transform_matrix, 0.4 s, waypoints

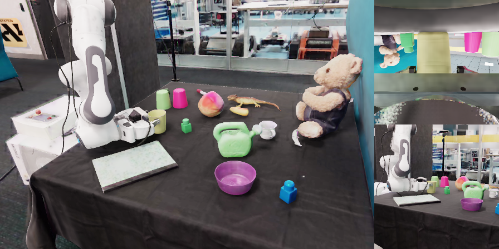R 420 -115 70, 50 87 -3, -87 50 2, 79. Camera 1005 -912 538, -42 78 -46, 90 44 -7
matrix: -0.033 -0.867 0.498 0.420 -0.013 0.499 0.867 -0.115 -0.999 0.022 -0.028 0.070; gripper: 0.079

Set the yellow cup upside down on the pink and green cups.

matrix: -0.014 -0.872 0.489 0.434 -0.029 0.489 0.872 -0.101 -0.999 -0.002 -0.032 0.061; gripper: 0.080
